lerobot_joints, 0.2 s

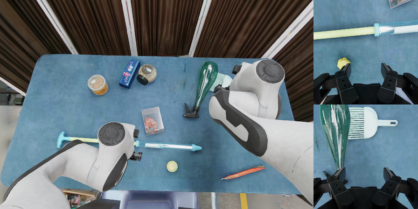R joints -8 10 3 -130 -6 152 -28, 583 -297 162, 20 -5 -98, -28 -96 0, 76. L joints 1 -9 -28 -164 -12 150 -57, 301 110 80, -10 1 -99, -7 -100 0, 60. Camera 250 -14 865, 36 2 -93, 10 -100 1
{"right_j1.pos": -7.7, "right_j2.pos": 10.0, "right_j3.pos": 3.5, "right_j4.pos": -129.8, "right_j5.pos": -6.0, "right_j6.pos": 151.5, "right_j7.pos": -27.9, "right_grip.pos": 90, "left_j1.pos": 1.2, "left_j2.pos": -8.5, "left_j3.pos": -27.8, "left_j4.pos": -163.8, "left_j5.pos": -11.8, "left_j6.pos": 150.1, "left_j7.pos": -56.6, "left_grip.pos": 70}

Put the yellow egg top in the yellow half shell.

{"right_j1.pos": -7.7, "right_j2.pos": 10.0, "right_j3.pos": 3.5, "right_j4.pos": -129.8, "right_j5.pos": -6.0, "right_j6.pos": 151.5, "right_j7.pos": -27.9, "right_grip.pos": 90, "left_j1.pos": 2.3, "left_j2.pos": -16.1, "left_j3.pos": -21.4, "left_j4.pos": -172.1, "left_j5.pos": -14.8, "left_j6.pos": 152.3, "left_j7.pos": -45.4, "left_grip.pos": 71}
